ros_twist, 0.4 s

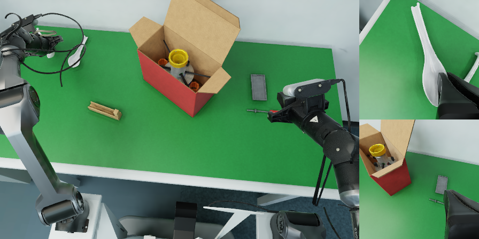R 296 -243 252, 77 27 -58, 32 -95 0, 0. L 541 496 60, 51 3 -86, 38 -90 20, 5. Camera -30 1 861, 38 2 -93, 7 -100 0

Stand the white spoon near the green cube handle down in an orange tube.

right_twist: {linear: {x: 0.000, y: 0.000, z: 0.000}, angular: {x: 0.00, y: 0.00, z: 0.00}}
right_gripper: {position: 0.000}
left_twist: {linear: {x: -0.103, y: -0.022, z: 0.004}, angular: {x: 0.31, y: 0.45, z: 0.28}}
left_gripper: {position: 0.000}
